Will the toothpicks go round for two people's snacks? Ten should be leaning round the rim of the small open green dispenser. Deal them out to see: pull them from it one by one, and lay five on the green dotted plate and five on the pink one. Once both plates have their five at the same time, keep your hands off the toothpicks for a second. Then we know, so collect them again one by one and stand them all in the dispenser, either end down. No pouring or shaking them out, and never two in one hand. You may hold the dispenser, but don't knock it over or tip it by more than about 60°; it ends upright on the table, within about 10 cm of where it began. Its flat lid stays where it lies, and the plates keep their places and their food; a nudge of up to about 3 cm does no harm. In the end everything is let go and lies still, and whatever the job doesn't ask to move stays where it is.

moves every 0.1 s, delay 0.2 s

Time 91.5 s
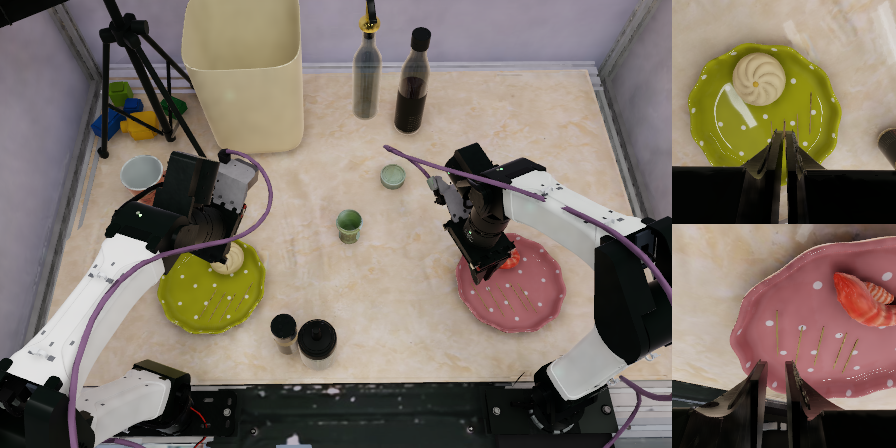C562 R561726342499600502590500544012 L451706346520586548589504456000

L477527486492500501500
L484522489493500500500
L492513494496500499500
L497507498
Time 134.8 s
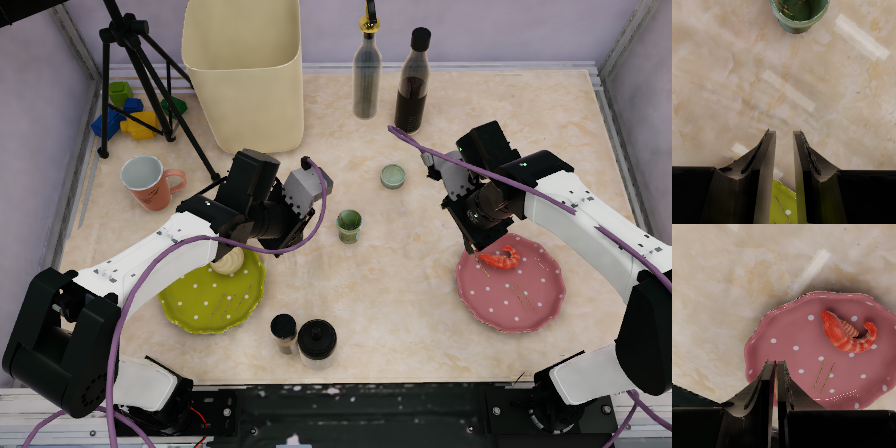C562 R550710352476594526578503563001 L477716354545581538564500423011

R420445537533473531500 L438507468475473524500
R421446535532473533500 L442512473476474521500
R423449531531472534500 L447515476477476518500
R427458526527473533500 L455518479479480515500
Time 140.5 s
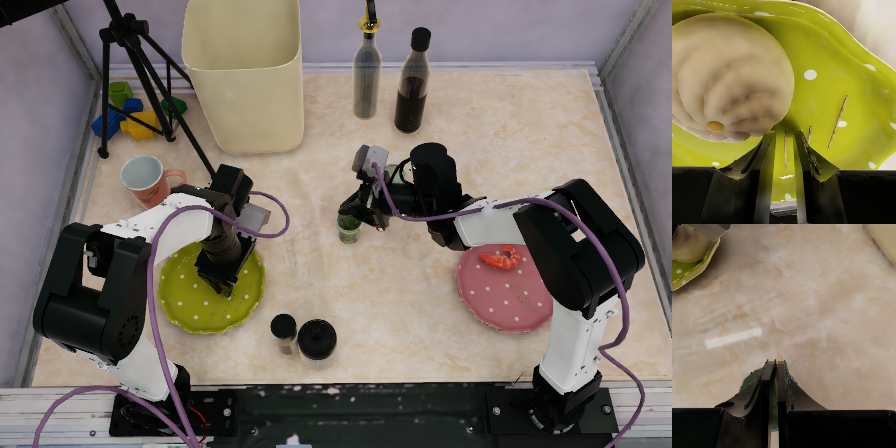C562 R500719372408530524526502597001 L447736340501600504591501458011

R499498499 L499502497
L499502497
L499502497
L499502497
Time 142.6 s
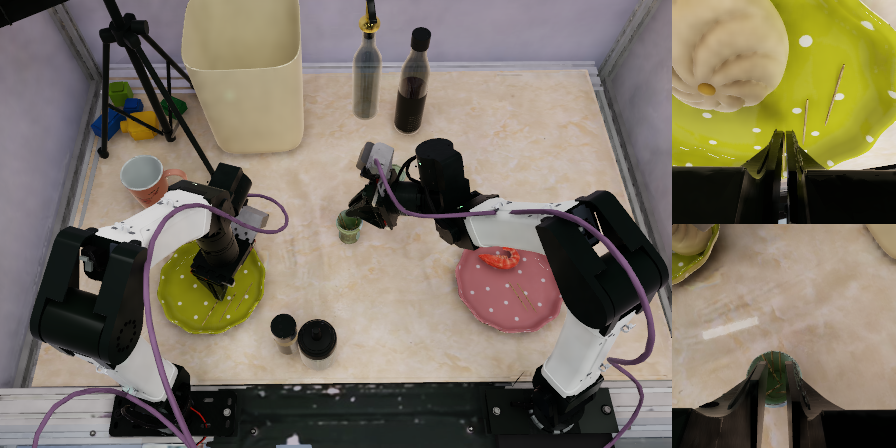C562 R506713370412538529532501595012 L447729339501600502590500457001

R570517470482522468500 L551439527524519484500
R575521466479523467500 L561440530527522479500
R579521464477524466500 L569438533529524475500
R579518464476524467500 L577439538532526470500
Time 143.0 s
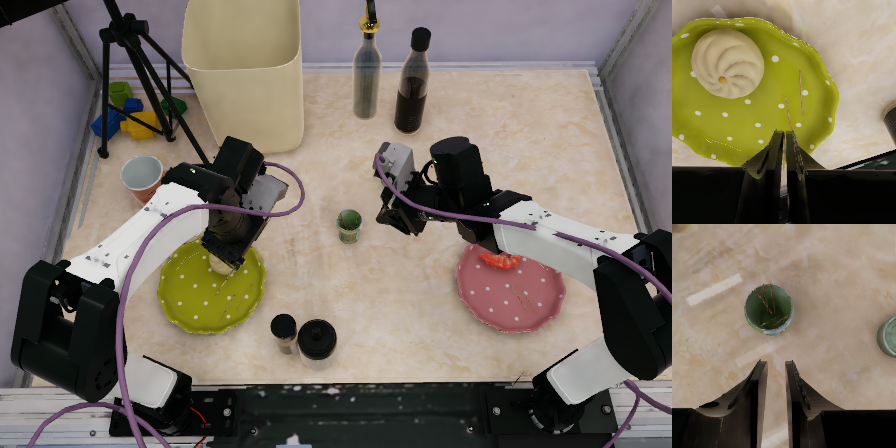C562 R522713364431561538549501587012 L459714346513597522582502443001

R578512466476525469500 L582439541534528466500
R575508468476525472500 L583442540534529463500
R574506468476524474500 L583442537533531461500
R570507470476523477500 L579448532530530461500
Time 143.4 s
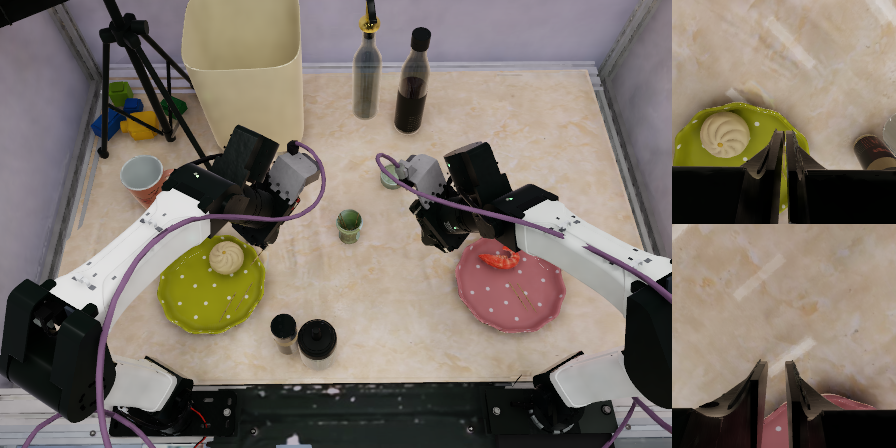C562 R542717356459584535566501575012 L477704355542583538567501426001

R567507471476522479500 L575452527527530461500
R560511474477520482500 L569462525523528463500
R555516476477518484500 L562472523520526466500
R547517478479516487500 L552482520516523471500
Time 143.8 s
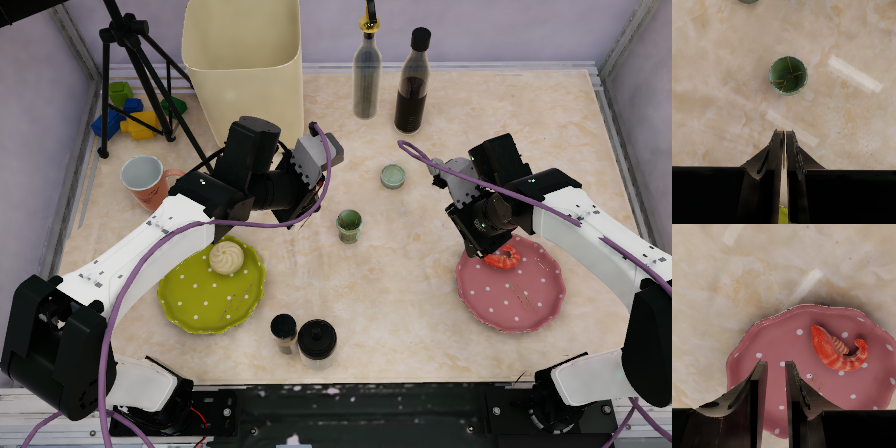C562 R561719351482595524581500559012 L496697364573556539547500412001

R541516481481514489500 L542488517514519474500
R529510487487510492500 L531490512510514480500
R521507492491508494500 L523492507506510484500
R511510496494504496500 L515488504504507489500
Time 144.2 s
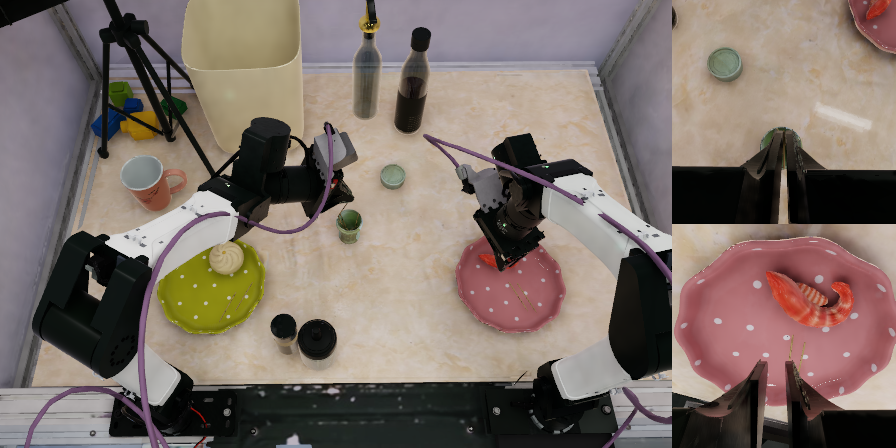C562 R574725346494599509589501546012 L507702369587538530533500405001

R507515498496503497500 L510485502503504492500
R505518495496502497500 L507485500502503494500
R505519491495502497500 L506485499501503495500
R505514490495502497500 L506486498501503495500
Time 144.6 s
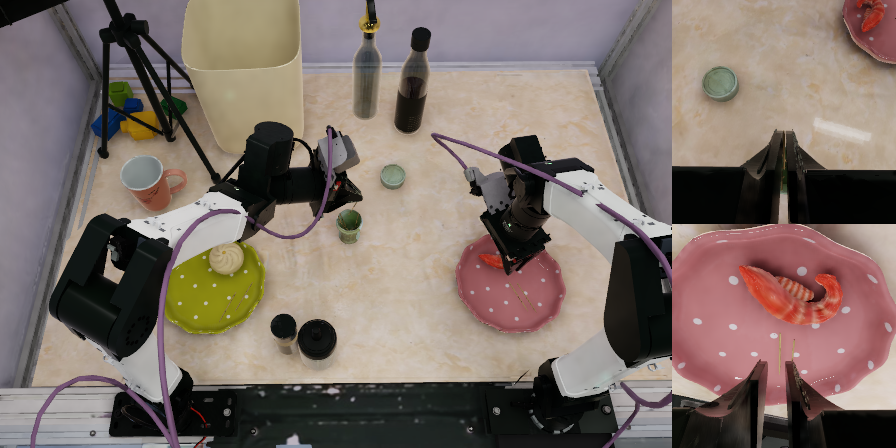C562 R575728347495600507590502544012 L509703371590533528530500404001

R505509492496502497500 L506486498501503495500
R505505494497502497500 L506486499501503495500
R505504493497502497500 L506486499501503495500
R505503492496502497500 L505487499501502495500
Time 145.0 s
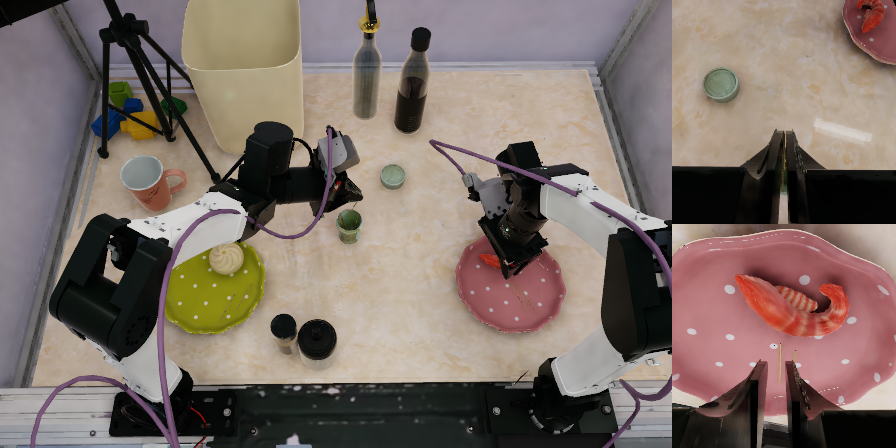C562 R575730346495600506590502544012 L509703371590533528529500404001

R505503492496502497500 L504489500501501496500
R504503492496501497500 L502491501
R503502492496501498500 L501494501
R502502493497501499500 L500496501
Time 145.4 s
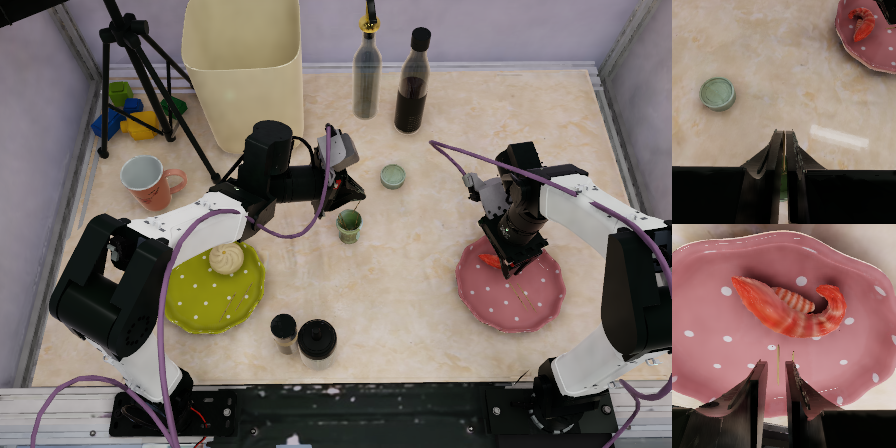C562 R576731346497600506590501543012 L511701370592530526527499404001

R501500494 L500497501
R501500496 L500497501
R500499498 L500497501
L500497501
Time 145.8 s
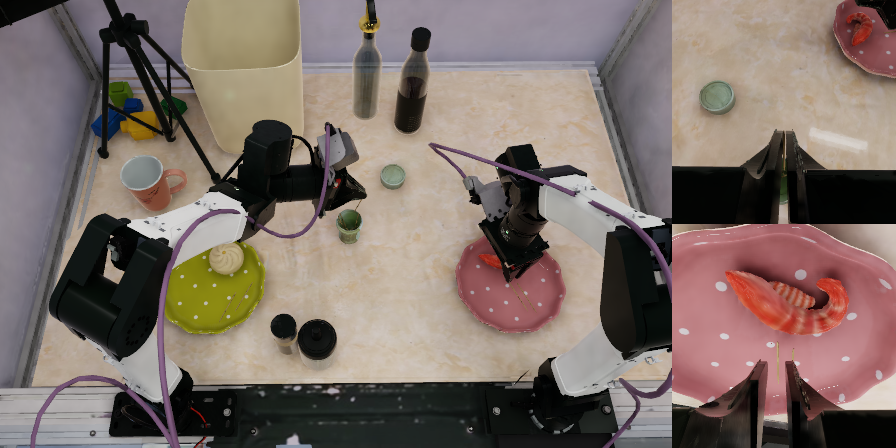C562 R577731344498600503591501542012 L511701370592529526527499404001

L500497501
L500498501
L500498501
L500498501
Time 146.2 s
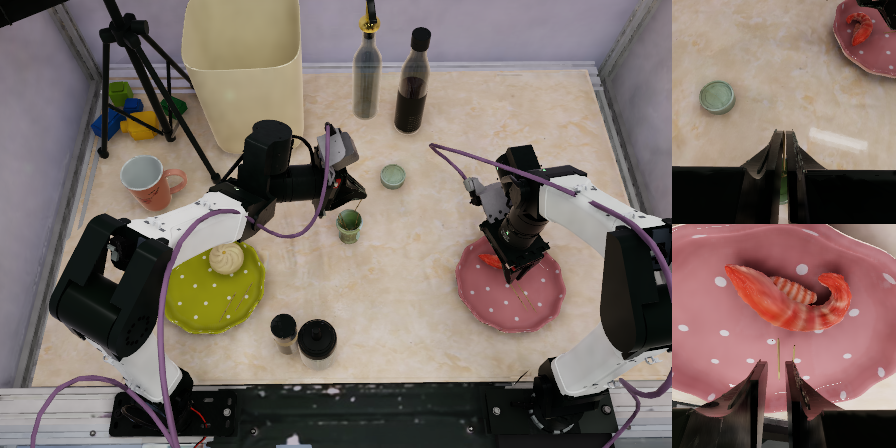C562 R577731344498600502591501542012 L511701370592529526527499404000

L500498501
L500498501
L500498501
L499498501
L499498501
L499498501
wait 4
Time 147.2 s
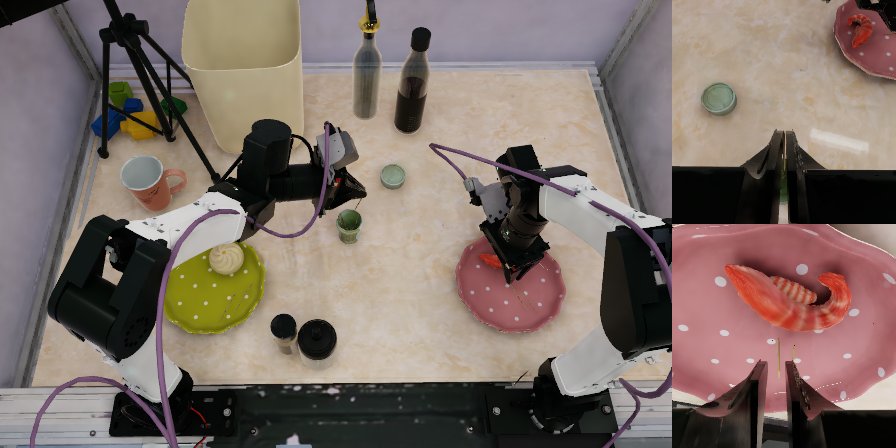C562 R577731344498600502591501542012 L511700370592529526528500404000

hold
R500504503501501500500 L500504502501501500500
R500509505502501500500 L501507503503501499500
R500514505 L500517503503501499500
R500519503 L500528503503501498500
R500519501 L498542500
R501517500499501500500 L496555496498501501500
R500512501 L496553494497501502500
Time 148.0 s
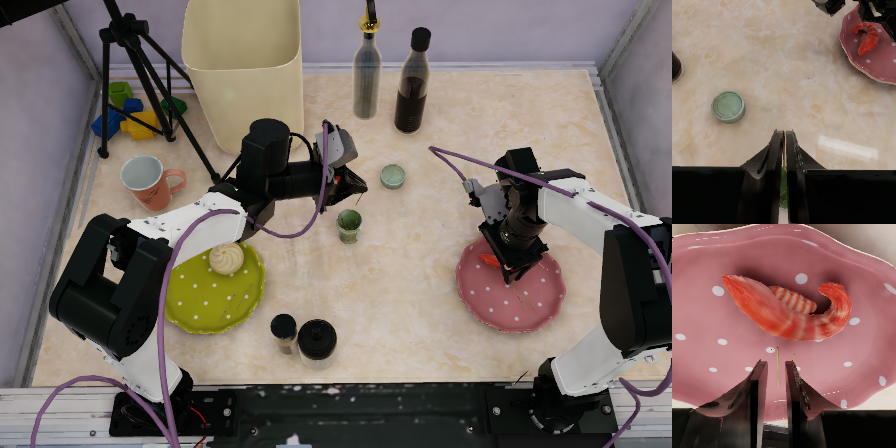C562 R577734344498600503591501542012 L511701372593525528528503404000

R500508501 L497543494498501502500
R500506500 L497534494498502501500
R501506499 L496530494497502502500
R501505500 L496527493497502502500
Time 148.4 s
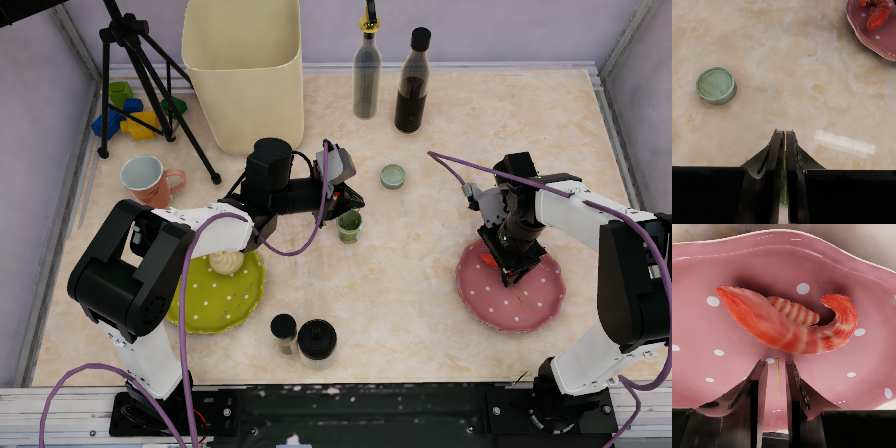C562 R577736344498600503591501542012 L510712372592527528529501404000

R501505500 L497523492497502502500
R500505501 L498521491498502501500
R500505501 L497521491497502501500
R500504500 L497522491497502502500
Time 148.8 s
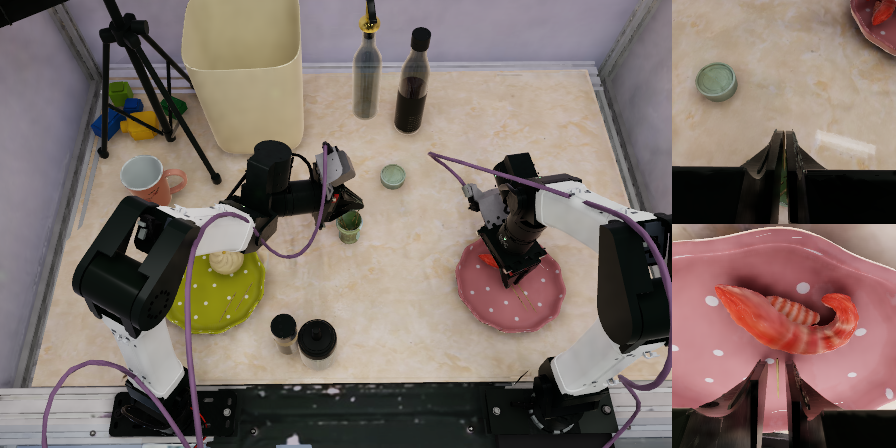C562 R577736344498600503591501542012 L510713372592527528529501404000

R500503500 L498521491497502502500
R500503499 L498519492497502502500
R500502499 L499511494
R500502499 L500502497
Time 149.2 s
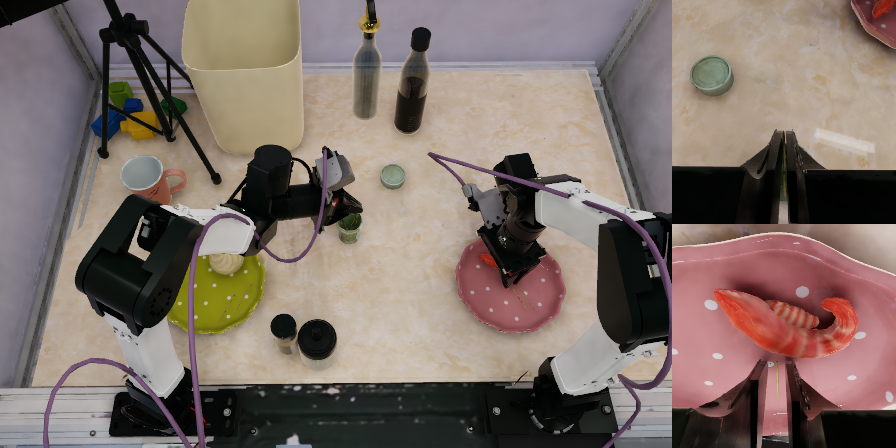C562 R577736344498600503591501542012 L509718371592529527529499404000

R500502499 L501498499
R500502499 L501498500
R500502499
R500502499
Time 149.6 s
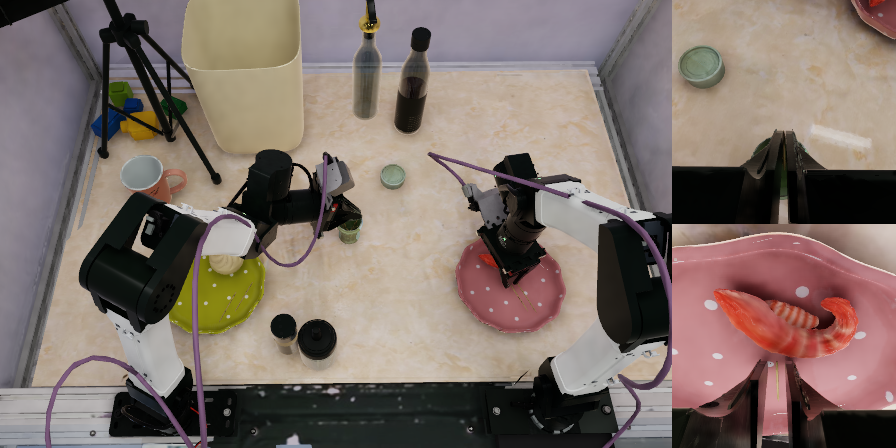C562 R577736344498600503591501542012 L509718370592529526527500404000

R500502499
R500502499499501500489 L500500500500500500514
R500502499499501500489 L500500500500500500510
R500502499499500500495 L500500500500500500509
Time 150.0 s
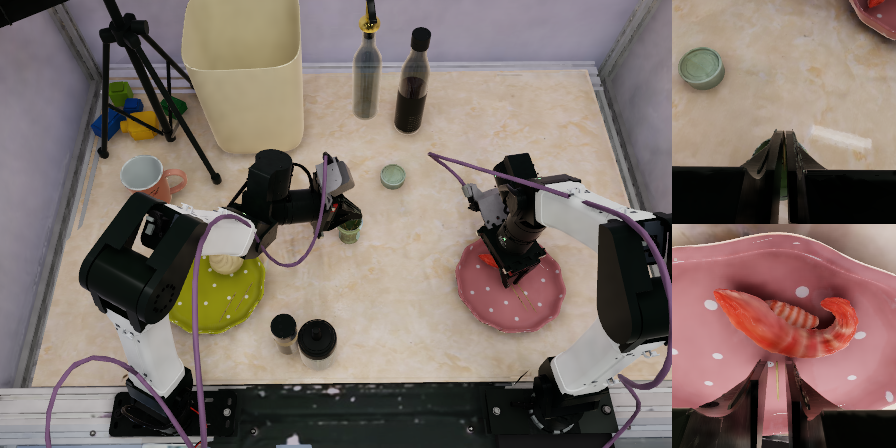C562 R577736344498600504591500542006 L509718370592529526527500404001

R499502499
R499502499
R499502499
R499502499
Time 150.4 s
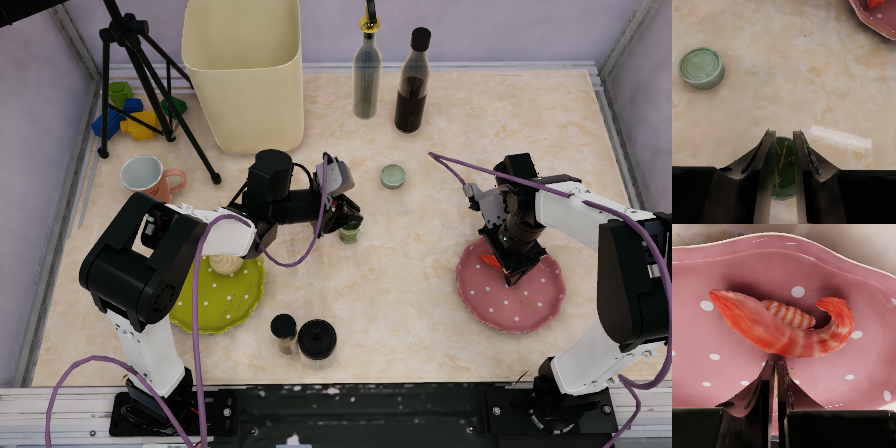C562 R577736344499600504591500541001 L509718370592529526527500404011

R499502499
R499502499 L500494501501500499500
R499502499 L500487501502500498500
R500494494497500500500 L492491497499496504500
R500485489495500500500 L485495494495493510500
R496470491496499501500 L471496487491487518500
R492455494499498502500 L460500482489482525500
R480443508508494505500 L447504475486477531500
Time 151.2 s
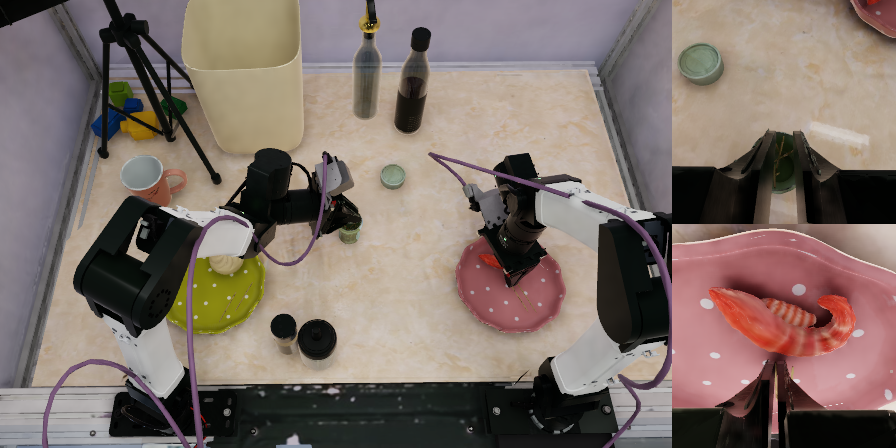C562 R578736343499600502591500541001 L508717369591533527529499404011

R470438516515491507500 L439511468483474536500
R456440518519486510500 L433516461478472539500
R447443519520484513500 L429517458476471541500
R439445522523481516500 L427514459473469539500
